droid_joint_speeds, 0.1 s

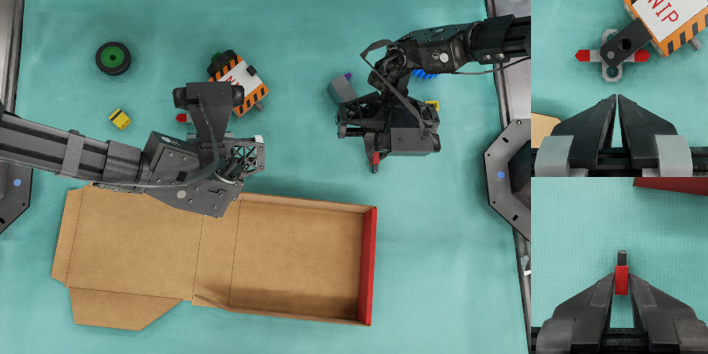R joints -27 12 40 32 55 -139, 46 -191 26, -46 2 -89, 0 100 2, 11. L joints -8 23 13 35 72 -118, 59 84 67, 57 14 -81, 9 -99 -10, 0. Camera -160 13 786, 22 -2 -98, -1 -100 2

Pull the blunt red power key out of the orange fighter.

[0.00, -0.05, 0.04, 0.02, -0.05, -0.02, 1.00, 0.00, 0.00, 0.00, 0.00, 0.00, 0.00, 1.00]
